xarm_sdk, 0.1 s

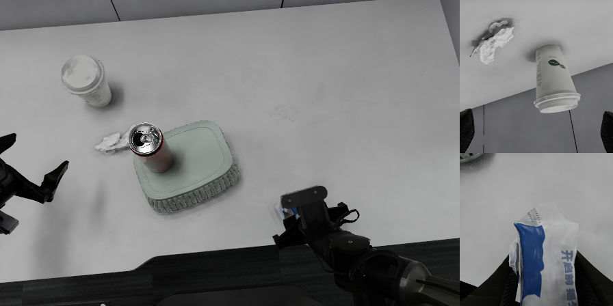R 181 -143 77, 46 16 -87, 35 -94 1, 37. L 316 329 172, 69 -33 -64, 53 83 15, 99. Camera 99 -2 859, 26 -2 -96, -9 -100 0
right.set_servo_cartesian([180.5, -142.6, 77.2, 179.5, -29.3, 20.6])
right.set_gripper_position(315)
left.set_servo_cartesian([316.0, 328.9, 172.1, 167.2, 48.9, 137.8])
left.set_gripper_position(843)

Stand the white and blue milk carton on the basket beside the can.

right.set_servo_cartesian([180.8, -142.2, 84.5, 179.6, -28.9, 20.6])
right.set_gripper_position(0)
left.set_servo_cartesian([316.0, 328.9, 172.3, 167.0, 49.0, 137.7])
left.set_gripper_position(850)
